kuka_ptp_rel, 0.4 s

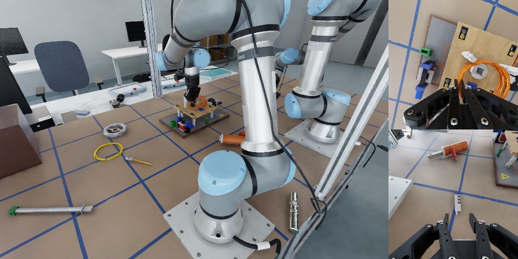R joints 51 -91 133 -103 -69 -149, 333 -350 71, -15 57 -81, 97 25 0, 48. L joints -109 -111 -97 -61 90 -39, 525 48 126, 0 -2 -100, 33 -94 2, 7. Camera -235 641 579, 66 -52 -54, -63 -78 -1

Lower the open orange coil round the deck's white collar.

R: GRIP(47.1)
L: PTP_REL {A1 0.01, A2 -0.48, A3 -0.58, A4 1.06, A5 0.00, A6 0.01}
L: GRIP(0.0)
